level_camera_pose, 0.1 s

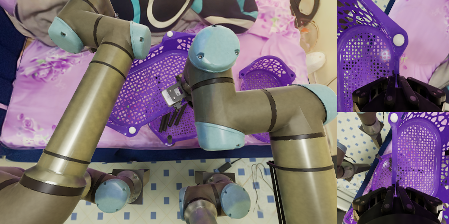R 52 532 194, -6 99 11, -50 -12 86, 5. L -181 598 364, 7 99 -12, -49 13 86, 5. Camera 933, -1 96 26, 100 1 0
R513633298494599511450488586005 L455649341507599488451513586005

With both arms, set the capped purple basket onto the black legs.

R516633297495599510452489587000 L459649341505599488453513587000
